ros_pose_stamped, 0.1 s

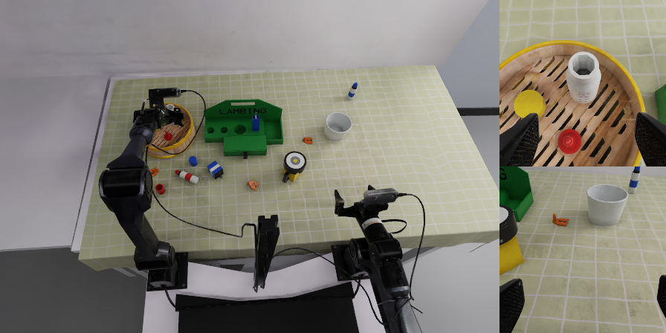R 173 -290 136, 92 6 -38, 8 -100 5, 98. L 482 305 152, 66 0 -76, 0 -100 -1, 70. Camera -196 48 991, 48 -2 -88, -5 -100 0
right_pose: {position: {x: 0.1727, y: -0.2900, z: 0.1357}, orientation: {x: -0.831, y: -0.048, z: -0.555, w: 0.003}}
right_gripper: {position: 0.0980}
left_pose: {position: {x: 0.4825, y: 0.3051, z: 0.1516}, orientation: {x: -0.937, y: 0.003, z: -0.350, w: 0.003}}
left_gripper: {position: 0.0695}

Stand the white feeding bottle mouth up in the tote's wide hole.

left_pose: {position: {x: 0.5158, y: 0.3076, z: 0.1217}, orientation: {x: -0.939, y: -0.002, z: -0.343, w: 0.000}}
left_gripper: {position: 0.0684}
